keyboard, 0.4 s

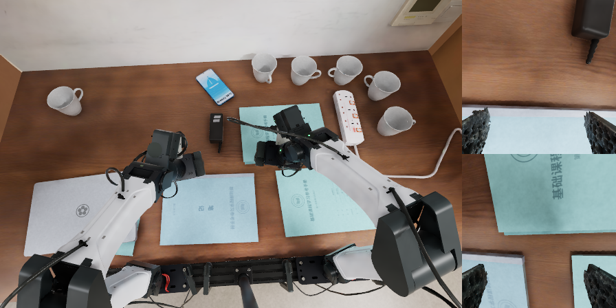R 115 710 254, -27 95 18, 96 28 -4, 84. L -133 709 235, 18 90 40, 96 -25 12, 84. Camera 789, -1 93 36, 100 1 0

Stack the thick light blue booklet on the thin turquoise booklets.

R> a29 f5 s31 l1 x1 L> a29 f4 s30
